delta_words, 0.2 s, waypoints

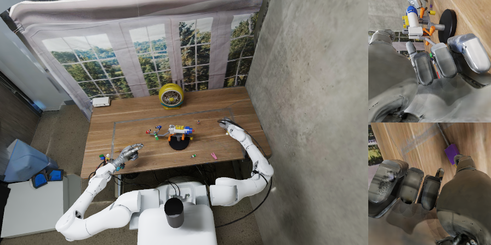R 337 1354 832, 50 82 29, 47 3 -88, 29, tips -37 -146 238, -35 -184 238, -11 -149 138, 8 -150 135, 27 -154 126. L -303 1184 577, 97 -22 15, 6 74 67, 26, tips -53 149 232, -51 183 232, -27 152 133, -6 155 129, 17 164 122. Camera 1406, -1 84 55, 100 1 0

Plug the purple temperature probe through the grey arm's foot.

R right 1 down 10 away 4 cw 1 open 2t500500500i500500500r500500500 L right 0 tipaway 0 open 3i500500500r500500500
